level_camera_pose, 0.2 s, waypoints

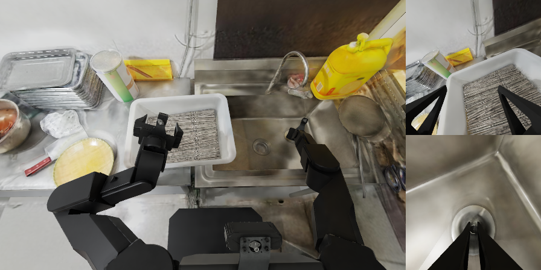R 563 967 466, 24 84 49, 91 -1 -42, 13. L -137 513 293, -1 35 94, 94 32 -12, 99. Camera 750, 1 90 43, 100 -1 0
R641742367524584549591499458013 L466628323499535594594532488099

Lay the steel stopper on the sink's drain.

R639745365522585548591499459001 L466629323
